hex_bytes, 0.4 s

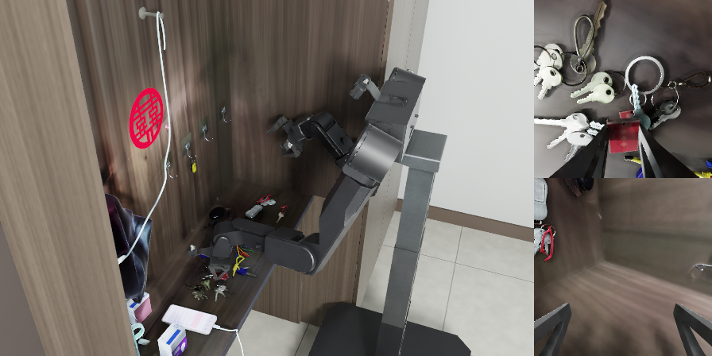R 37 1086 1817, -73 61 31, -56 -79 23, 99. L -163 1327 1378, -15 99 0, -3 0 100, 29. Camera 1355, 0 56 83, 100 0 0

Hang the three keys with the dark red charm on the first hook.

8008008008008008000288C291F5556E3A7E802FFF
